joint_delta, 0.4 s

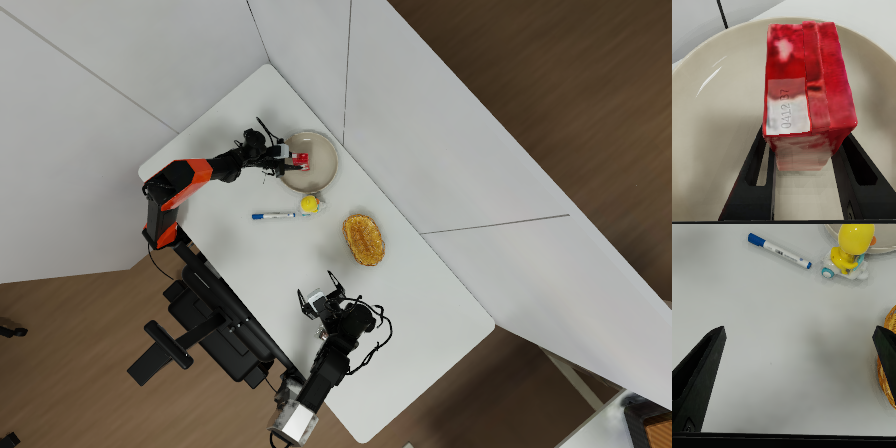R joints 18 104 -95 47 50 -48, 307 -112 226, 13 84 -53, 99 -15 0, 89. L joints -5 127 -63 -32 -34 17, 502 217 55, 69 -58 -44, -64 -77 0, 29. Camera 417 -72 1130, 4 5 -100, 76 -65 0

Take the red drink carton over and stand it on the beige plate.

R500500500500500500501 L499514512479501500490
